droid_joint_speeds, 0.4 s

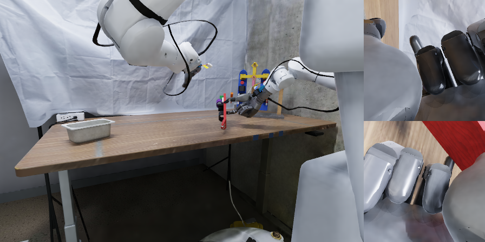R joints -67 -23 -4 -125 58 -59 -31, 485 -83 99, 27 94 -22, -31 30 90, 49, tips -75 -136 221, -75 -198 222, -31 -144 124, -10 -148 122, 4 -150 111. L joints 47 58 37 -128 96 10 -14, 557 120 226, 79 20 -58, 59 -53 61, 35, tips -53 139 227, -51 184 227, -23 143 133, -3 147 129, 11 154 117. Camera -321 512 228, 90 -39 -20, -40 -92 0

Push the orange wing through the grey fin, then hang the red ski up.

[-0.13, -0.21, 0.30, -0.12, 0.21, -0.27, 0.11, 0.96, 0.000, 0.000, 0.000, 0.000, 0.000, 0.000, 0.000, 0.000, 0.000, 0.000, 0.000, 0.000, 0.000, 0.000, 0.000, 0.20, 0.32, -0.22, -0.05, -0.23, 0.12, 0.21, 0.60, 0.000, 0.000, 0.000, 0.000, 0.000, 0.000, 0.000, 0.000, 0.000, 0.000, 0.000, 0.000, 0.000, 0.000, 0.000]
